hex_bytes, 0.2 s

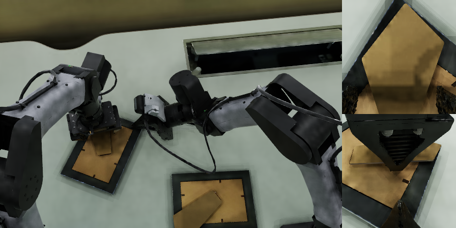R -91 831 361, -90 44 -8, -9 0 100, 0. L -187 829 342, -1 100 -3, 96 1 27, 76. Camera 855, 0 90 43, 100 0 0

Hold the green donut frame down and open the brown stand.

8058027FD800800800FFF7F97FE7FE800800800337
